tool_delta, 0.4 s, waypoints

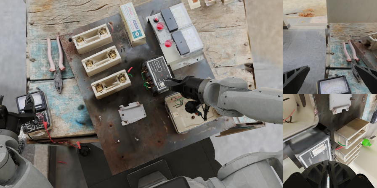R 86 1083 246, -68 66 33, -73 -66 -19, 2. L -399 1042 180, -8 57 82, 100 1 10, 79. Camera 1218, 0 98 18, 100 0 0

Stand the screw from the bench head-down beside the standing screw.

R573552550507492442498
